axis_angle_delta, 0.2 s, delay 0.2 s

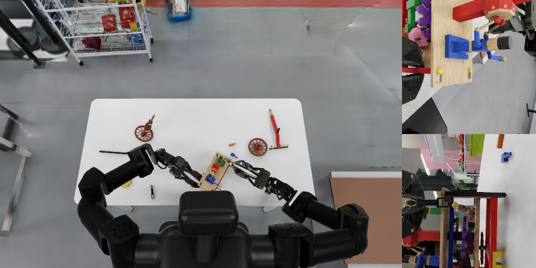R 362 -138 140, 50 86 -12, -86 50 -4, 8. L 284 17 62, -43 -75 -50, -87 49 0, 8. Camera 29 1 1346, 37 1 -93, 1 -100 -1

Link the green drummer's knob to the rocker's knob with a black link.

right position: -0.1 0.0 -0.6; rotation: 0.88 -0.47 0.01 6.9; gripper: 0.0
left rotation: -0.22 -0.48 0.85 0.1; gripper: 0.0
